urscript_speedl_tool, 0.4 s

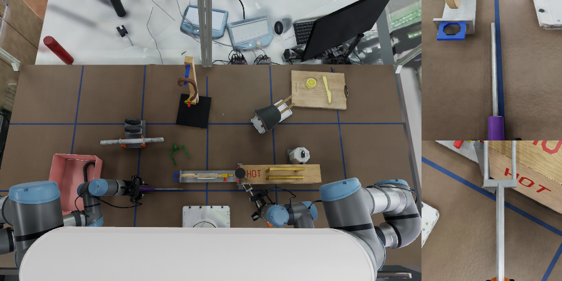R 245 1301 -46, -2 100 4, 88 0 48, 20. L -372 1420 63, 49 87 1, 2 0 -100, 44. Camera 1460, 0 97 23, 100 0 0

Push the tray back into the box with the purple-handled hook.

speedl(in_tool([0.000, 0.000, -0.001, 0.00, 0.00, 0.00]), a=5) # right
rq_move(255) # right
speedl(in_tool([0.000, 0.000, 0.026, 0.00, 0.00, 0.00]), a=5) # left
rq_move(127) # left
